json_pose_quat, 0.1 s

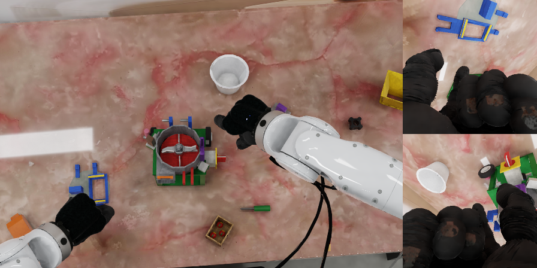R 442 -129 216, -12 24 -96, -92 -38 2, 33, tips 9 -123 200, 6 -170 199, 8 -122 129, 21 -120 123, 32 -118 111. L 303 207 118, 0 -4 -100, 83 -55 2, 32, tips -10 120 189, -10 168 192, -1 122 126, 9 123 120, 18 125 100. Camera 79 -20 1214, 34 -3 -94, -9 -100 0
{"right": {"position": [0.442, -0.129, 0.216], "rotation": [0.067, -0.822, 0.552, 0.119], "gripper": 0.033, "thumb": [0.009, -0.123, 0.200], "index": [0.006, -0.170, 0.199], "middle": [0.008, -0.122, 0.129], "ring": [0.021, -0.120, 0.123], "little": [0.032, -0.118, 0.111]}, "left": {"position": [0.303, 0.207, 0.118], "rotation": [0.019, 0.881, 0.473, -0.010], "gripper": 0.032, "thumb": [-0.010, 0.120, 0.189], "index": [-0.010, 0.168, 0.192], "middle": [-0.001, 0.122, 0.126], "ring": [0.009, 0.123, 0.120], "little": [0.018, 0.125, 0.100]}}

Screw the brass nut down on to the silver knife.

{"right": {"rotation": [0.067, -0.822, 0.553, 0.119], "gripper": 0.035}, "left": {"position": [0.263, 0.251, 0.089], "rotation": [0.002, 0.864, 0.504, -0.005], "gripper": 0.035, "thumb": [-0.009, 0.121, 0.189], "middle": [-0.001, 0.122, 0.125]}}
